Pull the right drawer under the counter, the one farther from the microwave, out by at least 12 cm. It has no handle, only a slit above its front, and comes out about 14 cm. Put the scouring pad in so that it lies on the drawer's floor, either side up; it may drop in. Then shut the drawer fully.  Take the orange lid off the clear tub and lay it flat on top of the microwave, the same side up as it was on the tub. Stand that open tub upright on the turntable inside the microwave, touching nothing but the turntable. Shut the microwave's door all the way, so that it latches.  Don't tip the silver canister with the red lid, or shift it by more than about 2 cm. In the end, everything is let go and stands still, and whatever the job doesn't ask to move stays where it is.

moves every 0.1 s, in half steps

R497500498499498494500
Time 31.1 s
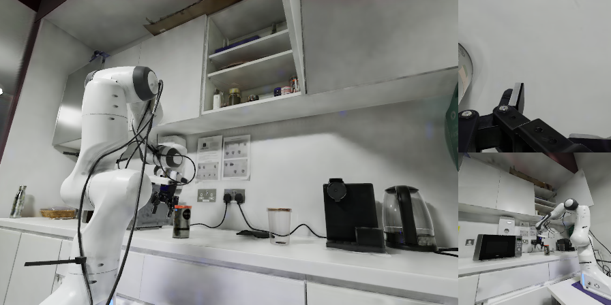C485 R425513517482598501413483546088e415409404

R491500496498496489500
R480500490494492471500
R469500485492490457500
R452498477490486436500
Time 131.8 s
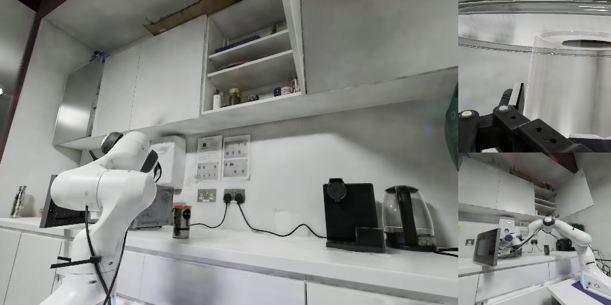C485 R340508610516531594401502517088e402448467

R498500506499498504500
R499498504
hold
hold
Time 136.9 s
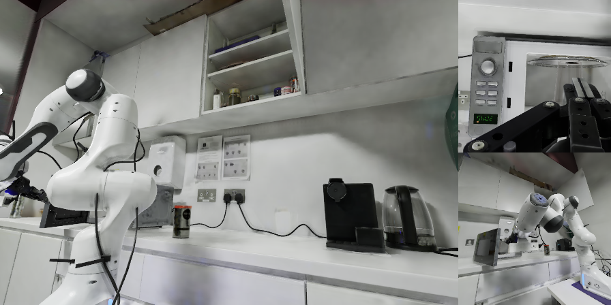C485 R311499495533541585407500536000e392415419

R384510516
R382514525
R392514532
R398514547
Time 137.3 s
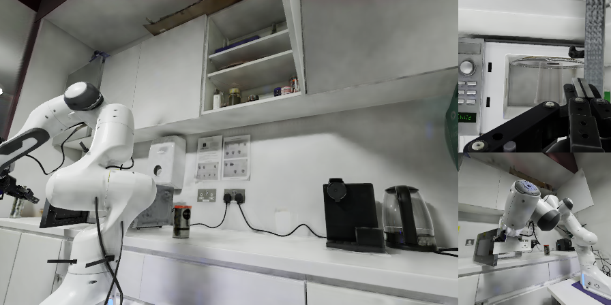C485 R297499496532542585407500536000e384422429

R402512559
R412510562
R430510578
R448508588
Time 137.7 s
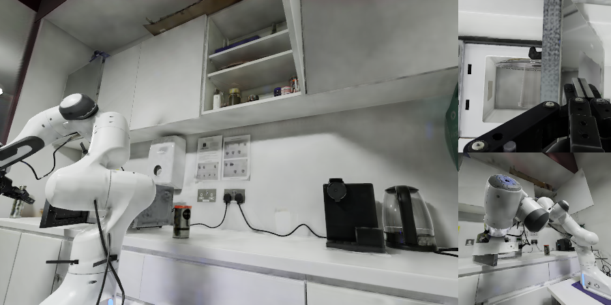C485 R287500505533543584407500536000e378429435

R479506593
R501504593
R520504571
R528502553504494501500
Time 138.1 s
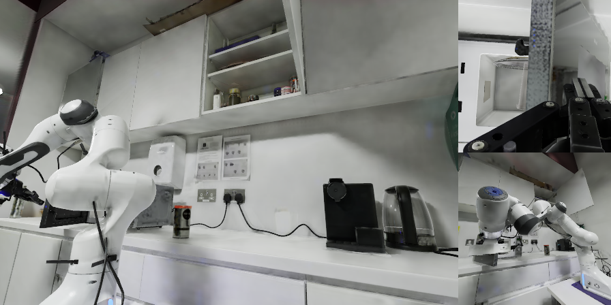C485 R290501516536543583408501539000e377432439

R546500536504494501500
R562496523507492500500
R580494519507492500500
R595492515507492500500
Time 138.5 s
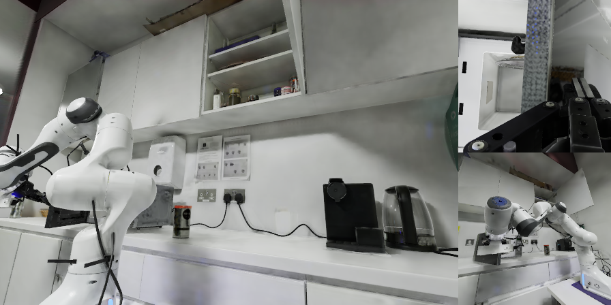C485 R296501521536543583408502538000e381430439

R592494510506494502500
R596496511505496504500
R598498512505496504500
R601498515505496506500
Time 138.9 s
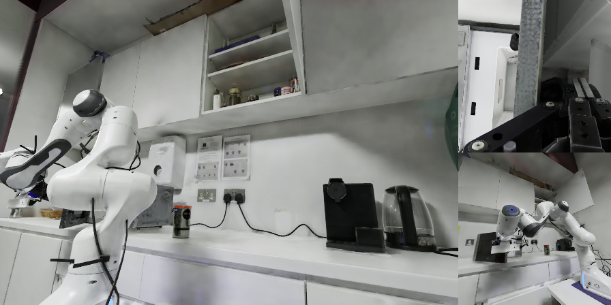C485 R310501525535542584407503537000e390422435

R578500508505496506500
R581498512504496505500
R581500518504498505500
R588500525504498505500
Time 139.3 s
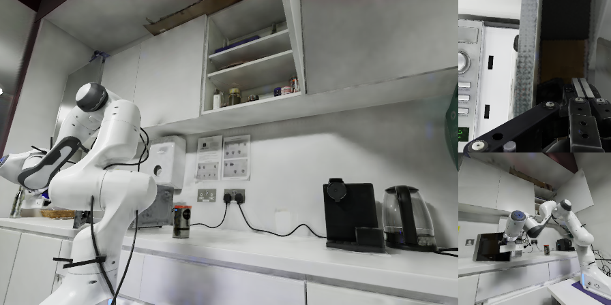C485 R320501528534541584407503537000e395418430

R575500520504498505500
R575500526504498505500
R574498532504496505500
R580498539504496505500
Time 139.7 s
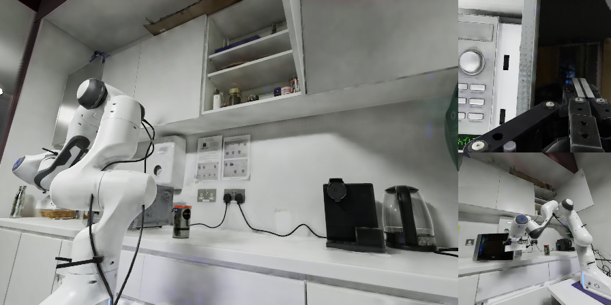C485 R332501534535542584407502538000e400415426

R565498533505496504500
R565498540506496502500
R560498547506494502500
R564498555506492502500
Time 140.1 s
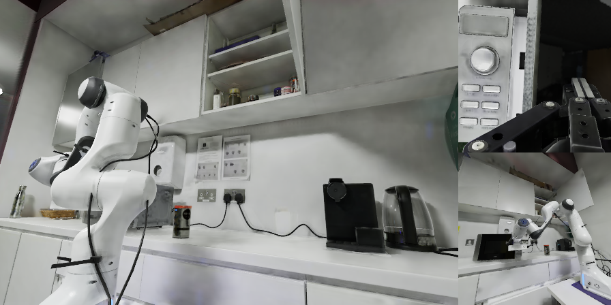C485 R342501541536542583408501539000e402414424

R550498544504492501500
R551500549504492501500
R547500554503492502500
R535500543503492502500
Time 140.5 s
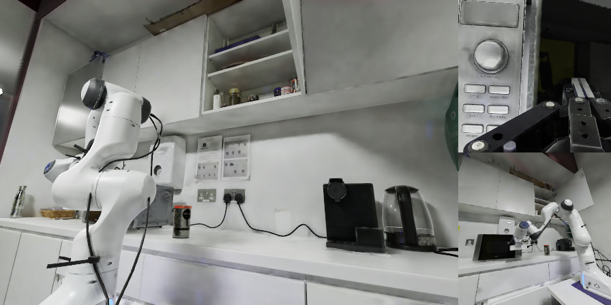C485 R351501549536542584408501539000e404414425

R531500542502494501500
R522498541503492500500
R512498541503492500500
R509500542502492501500
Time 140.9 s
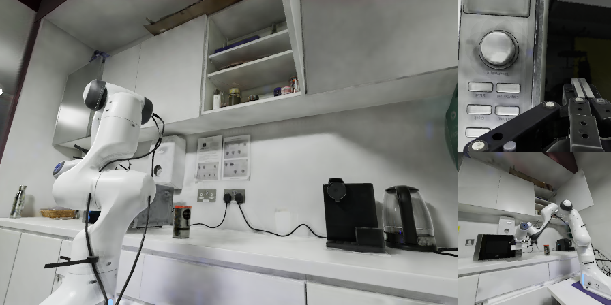C485 R356500553536541584408501539000e405414426

R508506540502492501500
R506506542502492501500
R510506544502492501500
R513506547502494501500
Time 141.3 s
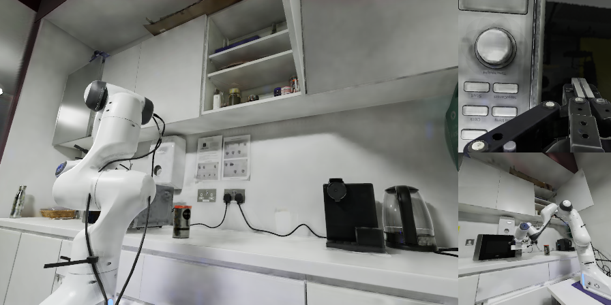C485 R356500555535541584407500538000e406414426

R516506549
R518506550
R518506553
R520504554
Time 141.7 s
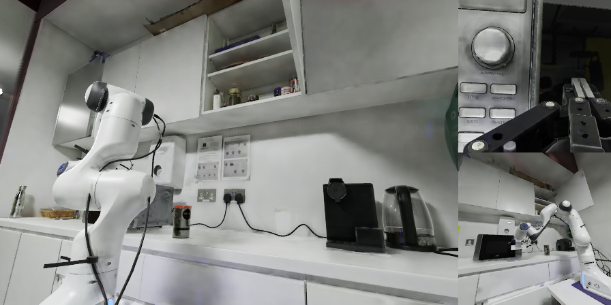C485 R357500556534541584407500538000e406414427

R521504555
R523504557
R523504557
R521504555
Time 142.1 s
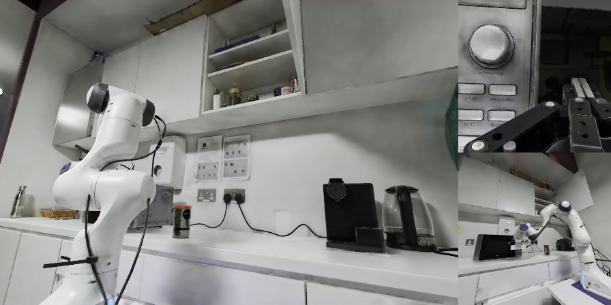C485 R358500558535541584407500538000e406415428

R521504550
R517504545
R513504539
R514504538
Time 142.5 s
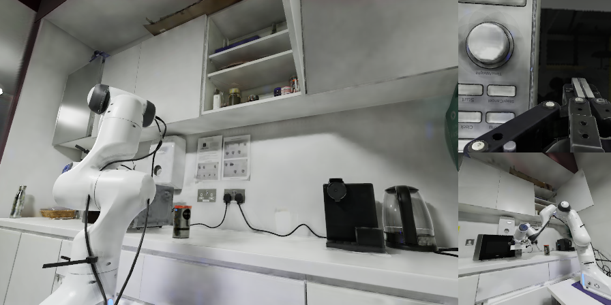C485 R359500560534541584407500538000e407415429

R514504538
R514504538
R514504538
R514504538
R514504538
R514504538
R511504533
R507504525
R500502507
R492500487
R492494454501496498540
R491488424501496498540
R503478391501496498540
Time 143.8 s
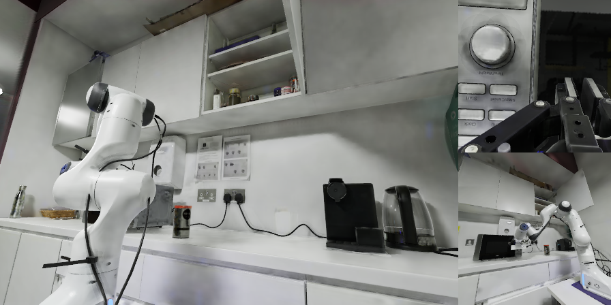C485 R357500556534541584407500537016e406414426

R517468369503496500540
R528462367503496500540
R537460371503498500540
R537468396503498500540
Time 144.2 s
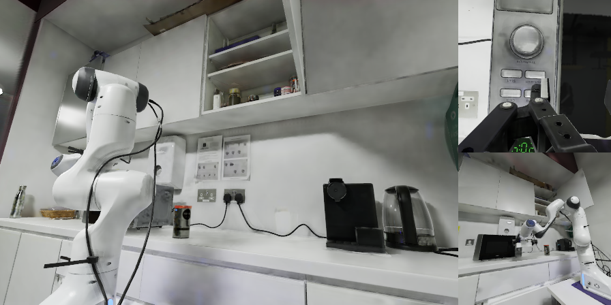C485 R359495541534541585407500537054e406410410

R530478418502498501538
R522490447502496501529
R514498468499496502519
R509504482499496502510
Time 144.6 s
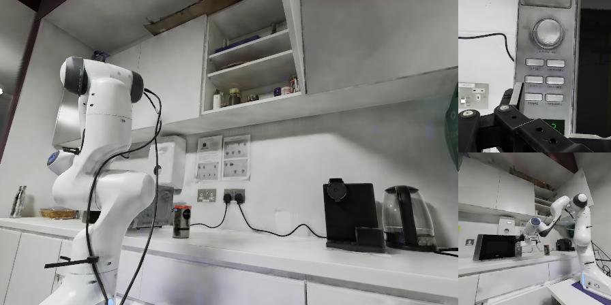C485 R362492534534539585407501537087e405409399

R504506488
R503508490
R500508490
R502504491
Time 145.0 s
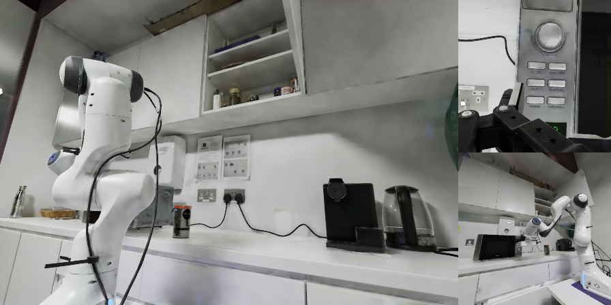C485 R362493533533540585407500536088e406409398

R500502493
R499498494
hold
hold
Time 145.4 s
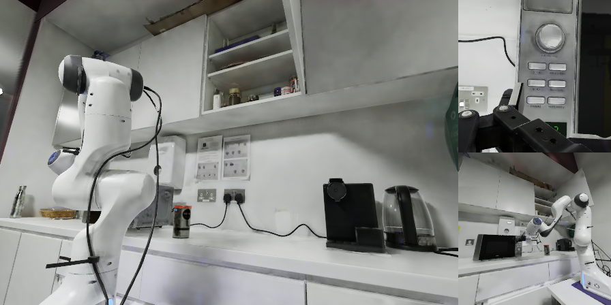C485 R362493532532540586406500535088e406409396

hold
hold
hold
hold
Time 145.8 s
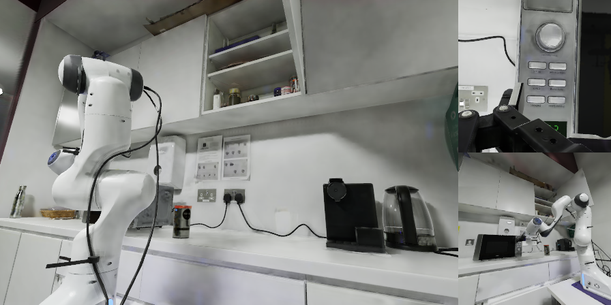C485 R362493532532540586406500535088e406409396

hold
hold
hold
hold
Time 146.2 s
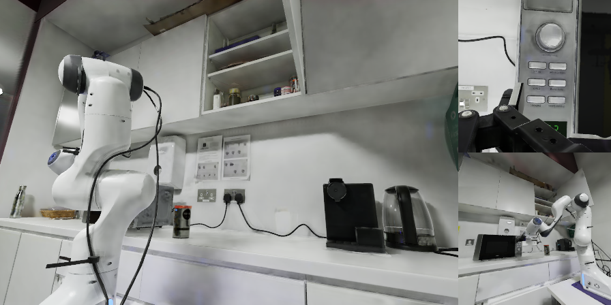C485 R362493532532540586406500535088e406409396

hold
hold
hold
hold
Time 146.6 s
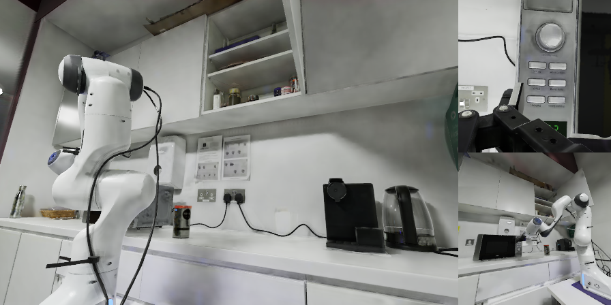C485 R362493532532540586406500535088e406409396

hold
hold
hold
hold
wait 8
done
